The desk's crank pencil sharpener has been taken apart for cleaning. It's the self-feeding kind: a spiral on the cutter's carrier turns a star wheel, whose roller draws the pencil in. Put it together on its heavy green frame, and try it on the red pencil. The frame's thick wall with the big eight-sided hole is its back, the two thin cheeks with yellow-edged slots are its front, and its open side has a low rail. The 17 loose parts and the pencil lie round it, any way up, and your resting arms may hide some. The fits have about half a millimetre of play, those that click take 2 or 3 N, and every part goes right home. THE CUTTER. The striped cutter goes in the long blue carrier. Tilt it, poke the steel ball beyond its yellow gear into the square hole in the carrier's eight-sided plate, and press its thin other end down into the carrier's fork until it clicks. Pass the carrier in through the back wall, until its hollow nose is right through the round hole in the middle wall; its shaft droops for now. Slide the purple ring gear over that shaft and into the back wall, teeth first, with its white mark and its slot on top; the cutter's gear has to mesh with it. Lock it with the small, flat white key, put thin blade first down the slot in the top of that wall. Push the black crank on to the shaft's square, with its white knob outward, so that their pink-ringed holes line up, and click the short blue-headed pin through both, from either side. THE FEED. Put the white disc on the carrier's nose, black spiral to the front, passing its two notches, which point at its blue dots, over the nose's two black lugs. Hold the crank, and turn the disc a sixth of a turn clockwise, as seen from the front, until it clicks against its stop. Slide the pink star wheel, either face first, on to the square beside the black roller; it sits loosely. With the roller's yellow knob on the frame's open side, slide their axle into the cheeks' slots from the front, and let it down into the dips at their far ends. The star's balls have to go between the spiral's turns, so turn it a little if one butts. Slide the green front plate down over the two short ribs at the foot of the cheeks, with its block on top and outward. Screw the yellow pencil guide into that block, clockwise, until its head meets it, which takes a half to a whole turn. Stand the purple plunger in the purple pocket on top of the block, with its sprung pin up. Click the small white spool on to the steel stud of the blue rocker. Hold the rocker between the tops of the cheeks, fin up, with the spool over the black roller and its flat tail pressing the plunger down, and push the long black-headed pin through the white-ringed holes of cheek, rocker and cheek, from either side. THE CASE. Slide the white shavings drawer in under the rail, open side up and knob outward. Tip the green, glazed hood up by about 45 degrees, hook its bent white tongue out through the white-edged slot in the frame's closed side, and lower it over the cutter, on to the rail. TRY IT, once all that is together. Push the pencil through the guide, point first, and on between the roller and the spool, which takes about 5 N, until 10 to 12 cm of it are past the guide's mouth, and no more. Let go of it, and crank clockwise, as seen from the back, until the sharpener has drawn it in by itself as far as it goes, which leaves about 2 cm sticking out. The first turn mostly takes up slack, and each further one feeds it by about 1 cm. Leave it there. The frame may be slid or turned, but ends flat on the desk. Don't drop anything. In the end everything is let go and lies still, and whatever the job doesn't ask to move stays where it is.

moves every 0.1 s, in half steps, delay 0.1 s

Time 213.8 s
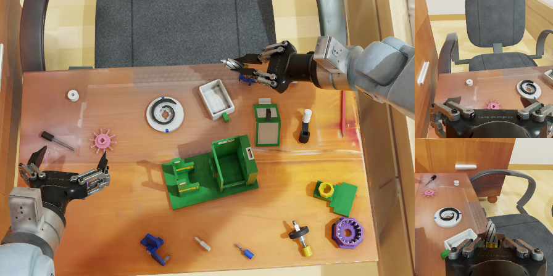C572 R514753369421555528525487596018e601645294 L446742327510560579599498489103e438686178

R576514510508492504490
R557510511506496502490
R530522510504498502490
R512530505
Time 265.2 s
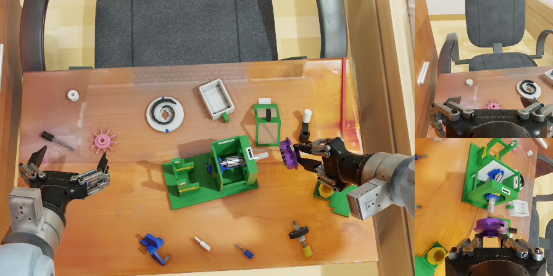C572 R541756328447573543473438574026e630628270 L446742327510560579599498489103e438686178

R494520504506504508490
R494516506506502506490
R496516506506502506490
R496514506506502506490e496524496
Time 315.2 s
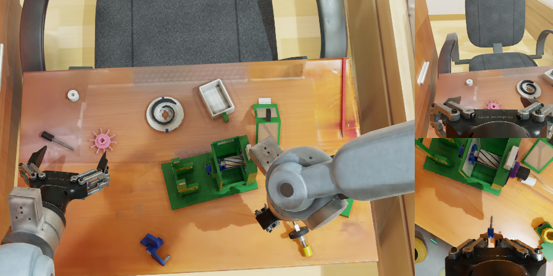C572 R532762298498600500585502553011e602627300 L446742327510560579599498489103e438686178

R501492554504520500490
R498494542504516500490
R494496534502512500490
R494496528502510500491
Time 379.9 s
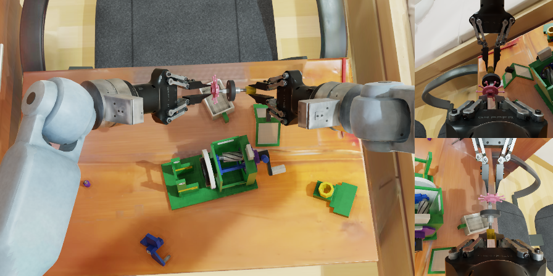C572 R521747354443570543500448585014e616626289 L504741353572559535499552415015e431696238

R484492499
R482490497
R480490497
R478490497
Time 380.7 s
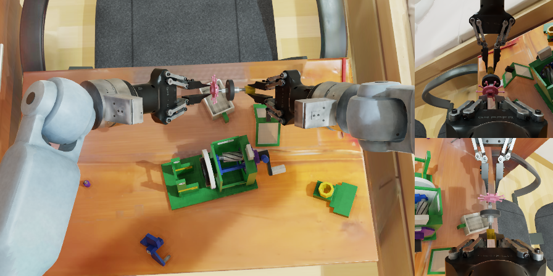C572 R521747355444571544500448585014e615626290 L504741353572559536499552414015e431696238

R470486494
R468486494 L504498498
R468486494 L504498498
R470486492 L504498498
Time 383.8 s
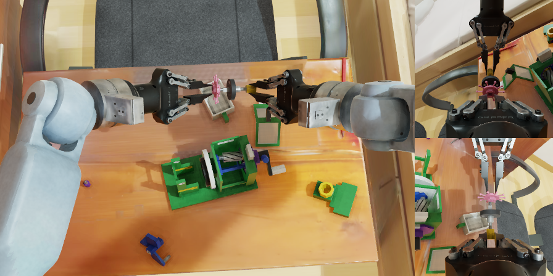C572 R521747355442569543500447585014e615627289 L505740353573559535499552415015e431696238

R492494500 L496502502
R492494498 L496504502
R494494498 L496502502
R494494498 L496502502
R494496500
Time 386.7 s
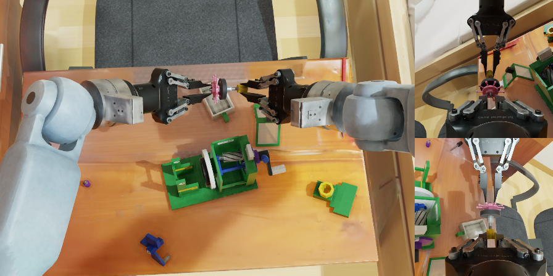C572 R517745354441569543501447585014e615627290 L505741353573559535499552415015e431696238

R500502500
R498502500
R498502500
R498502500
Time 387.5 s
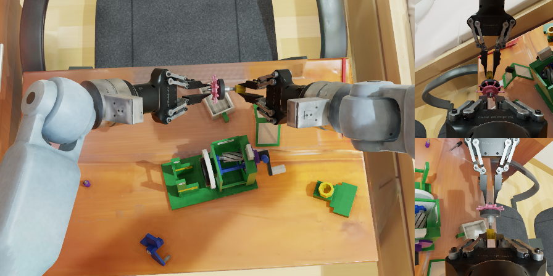C572 R516745354442569543501448585014e614627290 L504741353572559535499552414015e431696238

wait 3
L502498500500500500516
L502498500500500500516
L502498498500500500513
R504502500
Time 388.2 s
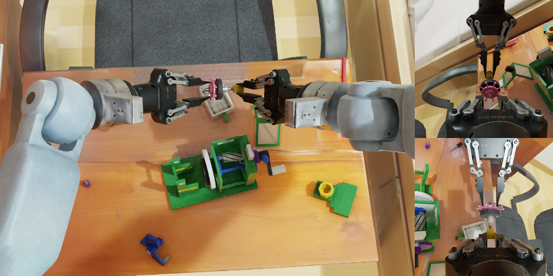C572 R515745354442569543501447585014e614627291 L504741353572560535499552414027e431696238

R504504500
R504504500
R504504500
R504504500
R504504500
R504504500
R504502500
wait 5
R518510505
R532518510
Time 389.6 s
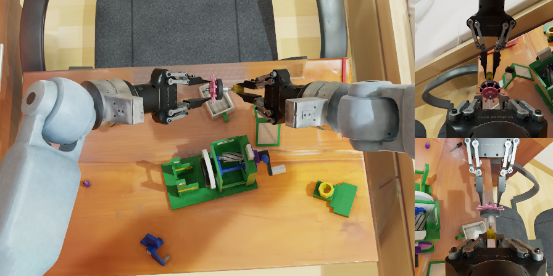C572 R515745354441569543501447585014e614627290 L505741353572559535499552414029e431696238

R547522515
R555518517 L494504504
R536472504498508500490 L494504504
R517430485494512502490 L494504502
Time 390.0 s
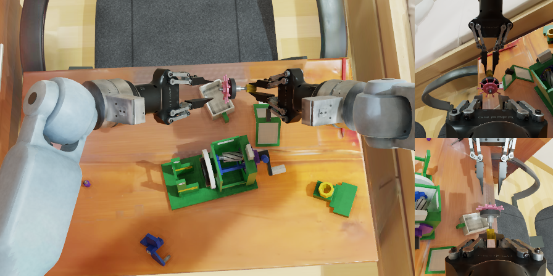C572 R523747356442569543501448586014e616627288 L505741353573559535499552414029e431696238

R490432457488520507490e545480454 L494502502
R481462437483528511490e537504454 L496502502
R485490447488516507490 L496502502
R485496451488516505490
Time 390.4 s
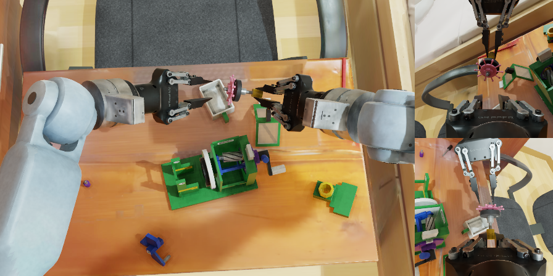C572 R522738347445571545516456589014e623624281 L505741353572559535499552414029e431696238

R489496451484526507490
R478498429479530511490
R476498431479530509490
R470496434479530509490
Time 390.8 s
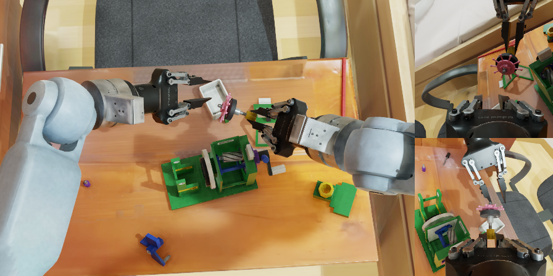C572 R520738337450574546534468589014e625627278 L505741353572559535499552414029e431696238

R467496440479528509490e501536484
R463496442479528509490e497542490
R461496446479530511490
R453496447479528511490
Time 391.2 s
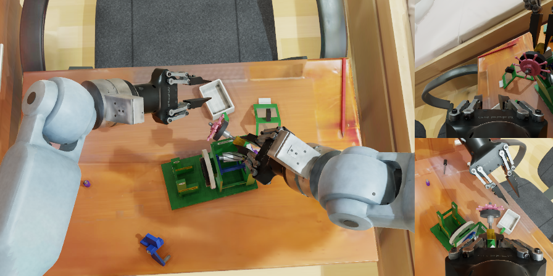C572 R514738325456578545555484582014e624634277 L505741353572559535499552414029e431696238

R455498451479528509490
R450498457481528509490
R448498459481530509490
R444496463479530509490
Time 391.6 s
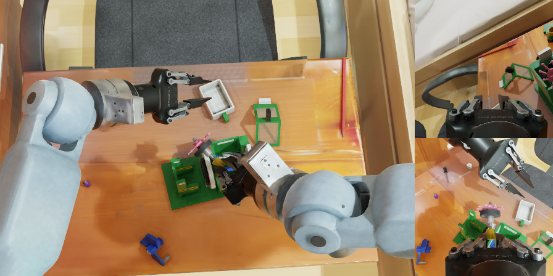C572 R505738316460581542572499569014e619642279 L505741353572559535499552414029e431696238

R442496465479530509490
R438496470481530509490
R436498470479528509490
R435500478479530509490
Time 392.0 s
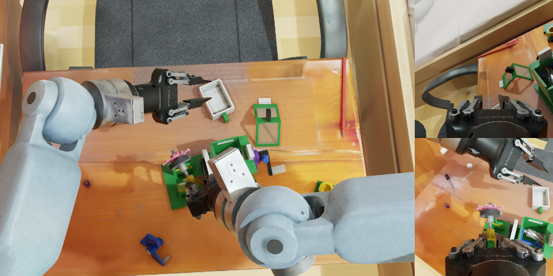C572 R493738308464585538585514551014e608654282 L505741353572559535499552414029e431696238

R435502486481532509490e436564500
R439524487484528507490e438564491
R447544487484524507490
R470542494488518503490
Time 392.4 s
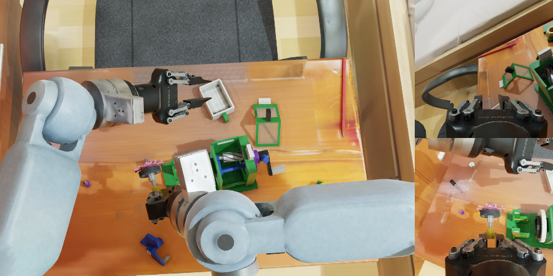C572 R479740304465587533592525531014e596665283 L505741353572559535499552414029e431696238

R490552501494510500490
R498564504
R504572500
R506552500
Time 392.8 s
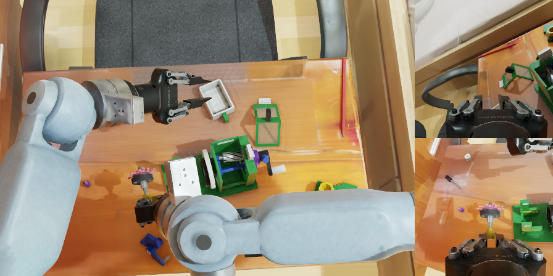C572 R475750304465588532593527525014e591671281 L505741353572559535499552414029e431696238

R512540503
R514534505
R518532505
R520528505
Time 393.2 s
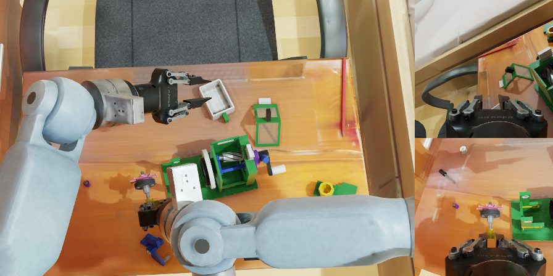C572 R476758304465588532593528525014e591672279 L505741353572559535499552414029e431696238

R516524505
R514520503
R514518505e509506486
R514518505e509506486
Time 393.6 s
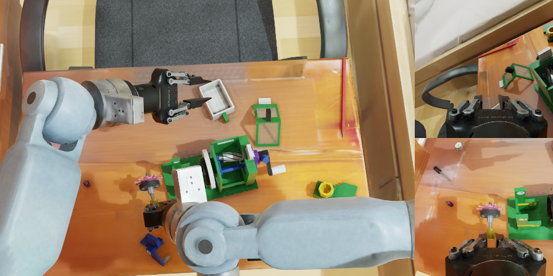C572 R477761304466588532593527525014e591673278 L505741353572559535499552414029e431696238

R514520505
R514514505
R512510505
R508506502
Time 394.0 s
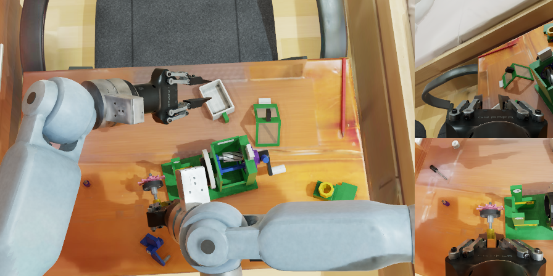C572 R478764304466588532593527524014e592674277 L505741353572559535499552414029e431696238

R508504502
R506504500
R506504500
R506504500
R506502502
hold
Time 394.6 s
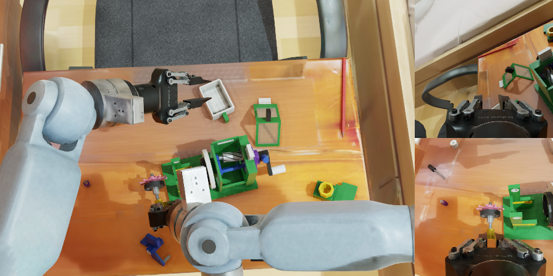C572 R479764304466589532593527524014e592674277 L505741353572559535499552414029e431696238

hold
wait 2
R508500502
R514500505
R518498505
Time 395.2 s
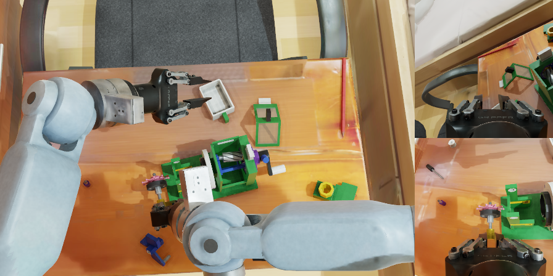C572 R481765305467589532593526524014e593673277 L505741353572559535499552414029e431696238

R514496503
R514496505
R514496505
R512496505500500502490
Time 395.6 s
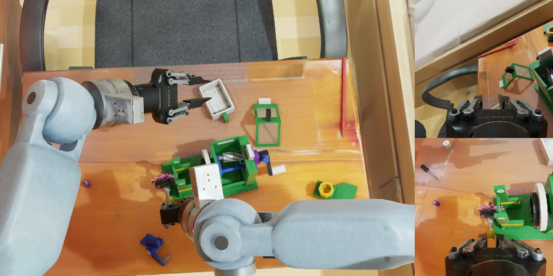C572 R484765306467589532593526524014e596672276 L505741353572559535499552414029e431696238

R510496503
R506496502
R502496502
R500496500
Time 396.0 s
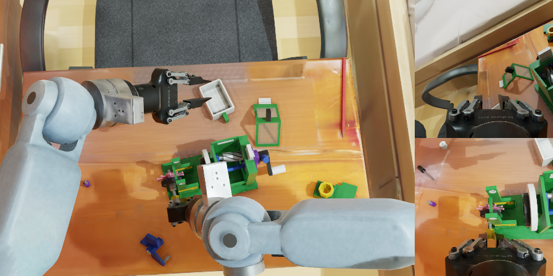C572 R487765306467589532593527524014e598671276 L505741353572559535499552414029e431696238

R502496500
R502496502
R502496502
R504496502
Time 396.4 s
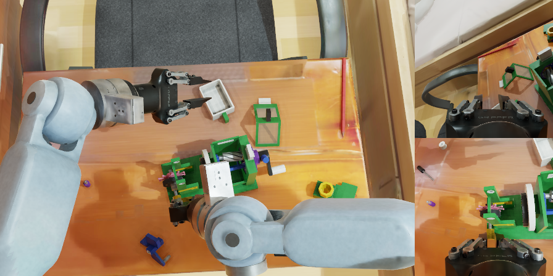C572 R487765306466589532593527524014e599670275 L505741353572559535499552414029e431696238

R506496502
R506498502
R506498500
R506498500
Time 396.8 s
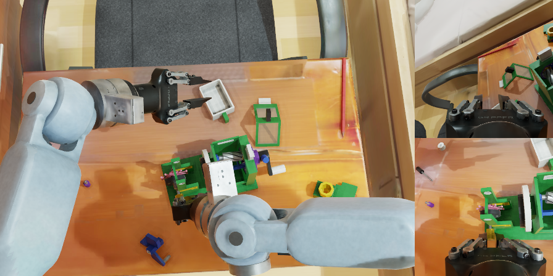C572 R489765307466589532593527524014e600670275 L505741353572559535499552414029e431696238

R508498502
R510498503
R510500503
R512500503
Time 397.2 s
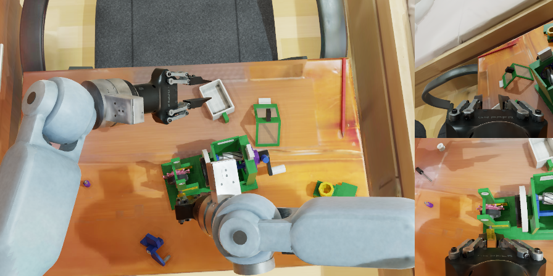C572 R490764307466588532593527524014e601669275 L505741353572559535499552414029e431696238

R512500501
R512500503
R510500503
R510500503
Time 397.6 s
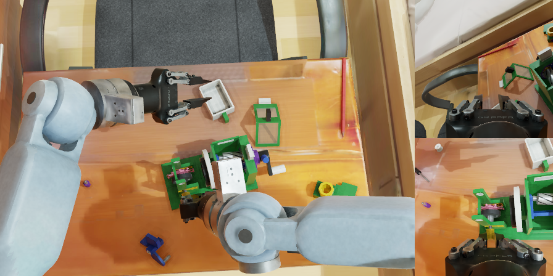C572 R492764308466588532593527524014e603668274 L505741353572559535499552414029e431696238

R512500501
R512500501
R510500503
R510500503
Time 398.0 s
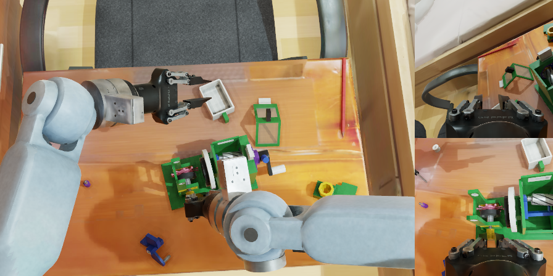C572 R494764308466588532593527524014e604667274 L505741353572559535499552414029e431696238

R510500503
R512500501
R512500501
R508500500
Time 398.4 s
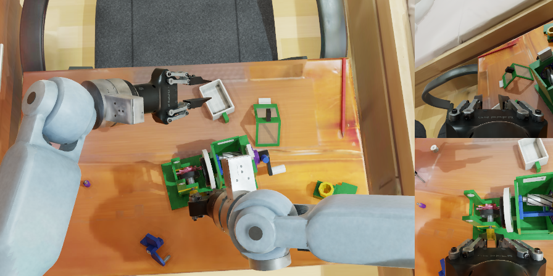C572 R496764309466588532593527524014e606666274 L505741353572559535499552414029e431696238

hold
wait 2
R500500500500500496490
R500502498500500492490
R500502498503500490490
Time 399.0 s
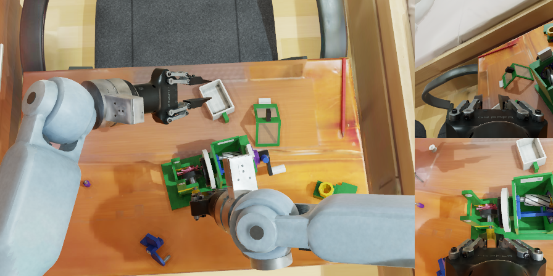C572 R496764309467589532594526524014e605666274 L505741353572559535499552414029e431696238

R500504500503500488490
R500504500503500486490
R500506500503500486490
R500506500503500488490
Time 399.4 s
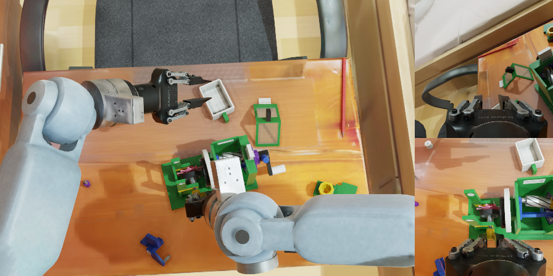C572 R496765309475591534595517524014e601668276 L505741353572559535499552414029e431696238

R500506500503500488490
R500504500503500488490
R500506500503500488490
R500504500500500492490
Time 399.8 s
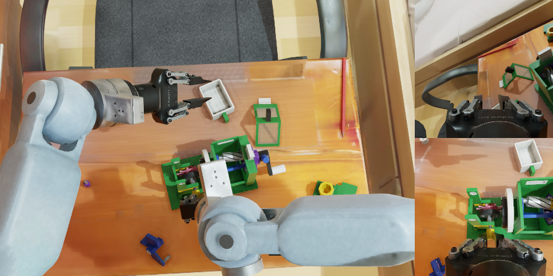C572 R497765309482592536597509524014e597670278 L505741353572559535499552414029e431696238

hold
hold
hold
hold
hold
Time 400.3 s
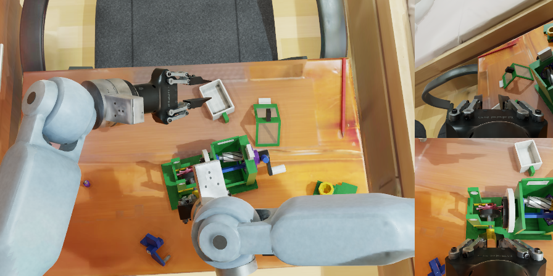C572 R497765309484592536597507525014e595670278 L505741353572559535499552414029e431696238

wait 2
R500502500500500500514
R500502498500500500513
R500500498500500500511
R496498498
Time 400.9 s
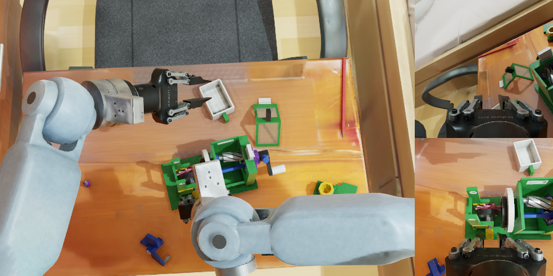C572 R497766309485592536597506524024e595670279 L505741353572559535499552414029e431696238

R496498500
hold
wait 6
L498496502496494496500e504502496
L490486503485482487500e515506487
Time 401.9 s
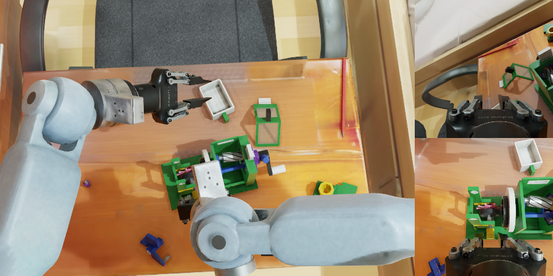C572 R497766309485592536597507525026e595671279 L504741353572559536500551414029e431696238

L482476503473468478500e529510476
L478470499465460472500e536512468
L478474495467464472500e534510468
L484482493479478481500e523506477
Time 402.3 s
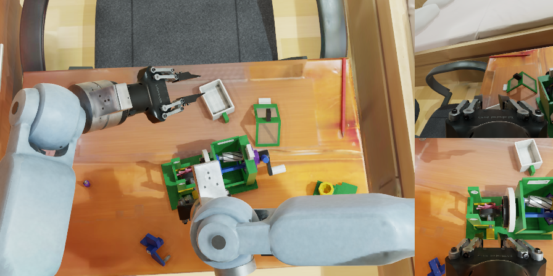C572 R497766309485592536597507524026e595671279 L500737353572556541527532409029e435698234

L494490496490492491500e513502491
L502496498
L504496498
L504498500
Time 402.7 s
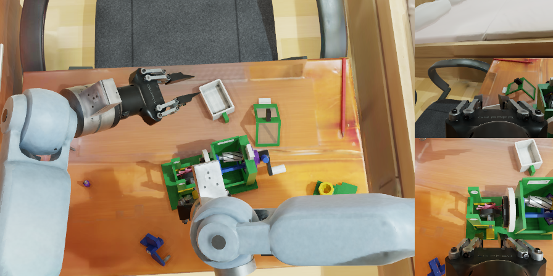C572 R496766309485592536597507524026e595671279 L498735353573555542534524409029e438698231

hold
hold
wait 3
L500500500500498500515
L500500500500498500515
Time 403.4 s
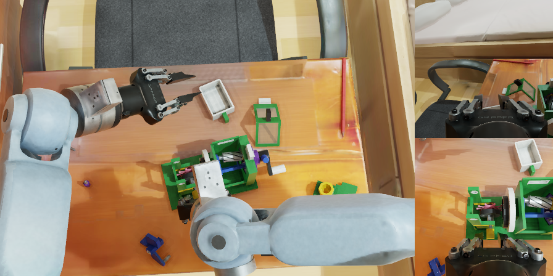C572 R496766309485592536597507524026e595671279 L499735353573554542534523409031e438698232

L500500500500500500510
hold
hold
hold
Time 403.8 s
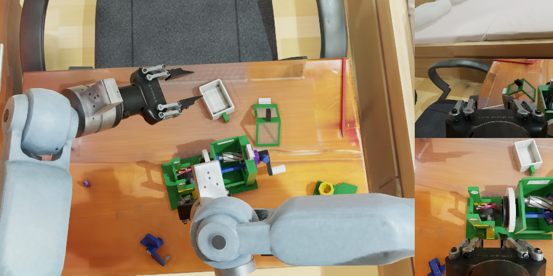C572 R496766309485592536597507524026e595670279 L499735353573554542535523409043e438698231

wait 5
R502484494
R505468486
R517456485502496500500
R525454487502494500500
R548468493500484498540
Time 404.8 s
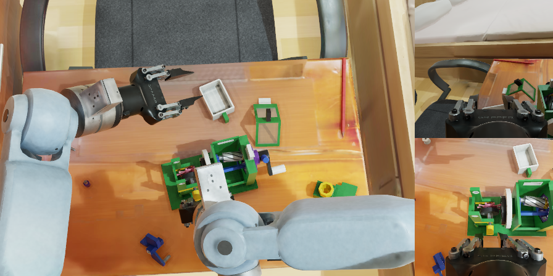C572 R498760307484592536596506526026e599668278 L499735353573554542535523409043e438698231

R564480496500474498540
R572490504500476496540
R568492500500476498523
R570490502500474498512
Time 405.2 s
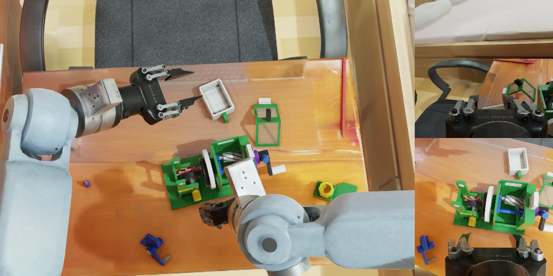C572 R510756306479592533591506541070e611658276 L499735353573554542535523409043e438698231

R572494500500478496500
R566496504500478496500
R572500500498474496500
R572500504500478496500
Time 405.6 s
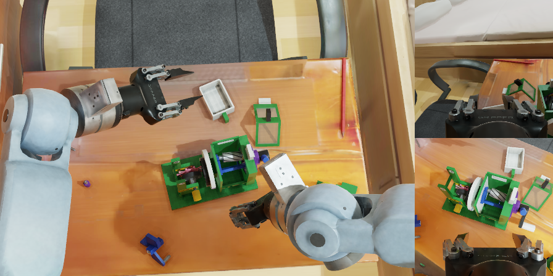C572 R522754306475592529582504557078e622646271 L499735353573554542535523409043e438698231

R574500502500478496500
R574502500498474496500
R576504504500478496500
R576506506500480496500
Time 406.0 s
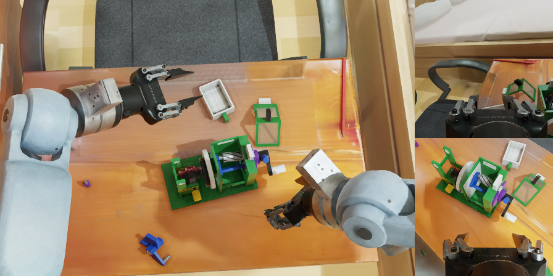C572 R535754306471593525570503571078e630635265 L499735353573554542535523409043e438698231

R580508500498476496500
R576508506500480496500
R578516506500480496500
R574520504500478496500e511470489
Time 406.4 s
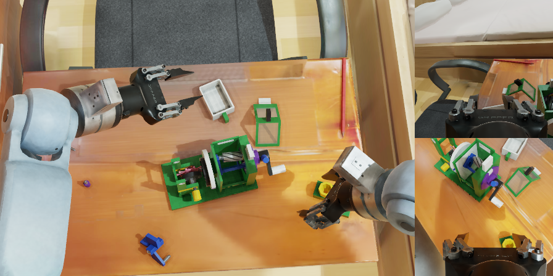C572 R548755306468593520557502582078e635627259 L499735353573554542535523409043e438698231

R578522506500482494500e509474490
R550514505500490496500
R540514504498492498500
R536514502498490498500
